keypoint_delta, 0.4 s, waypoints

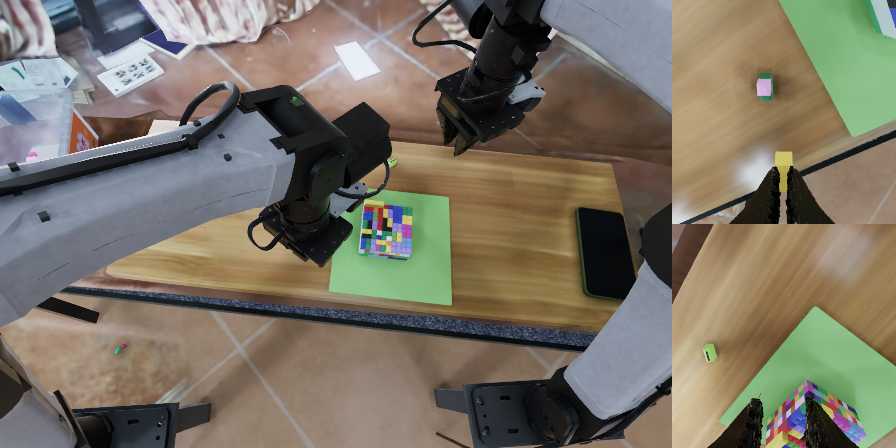R 191 417 323, 0 100 -1, 50 -1 -87, 24. L -26 476 177, -1 100 0, 79 1 -62, 6. Camera 550, 3 91 41, 100 -3 0

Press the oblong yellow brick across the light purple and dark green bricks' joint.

R500500500499500500499500500 L501524507493500502503500494
